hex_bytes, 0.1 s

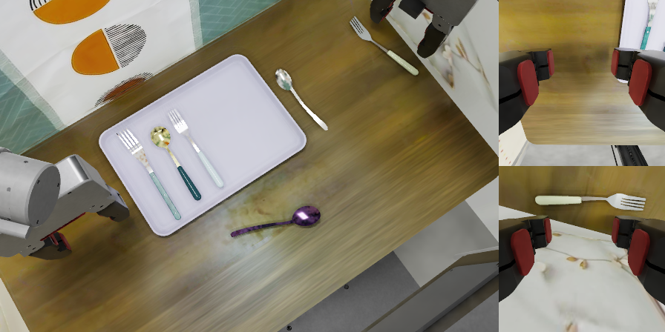R 339 977 554, 9 99 11, -75 0 66, 106. L -299 927 115, 0 100 0, 86 0 51, 106. Camera 1032, 0 97 25, 100 0 0

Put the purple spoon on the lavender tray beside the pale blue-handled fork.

8008008008008008000037A68DB8267EC80393D002
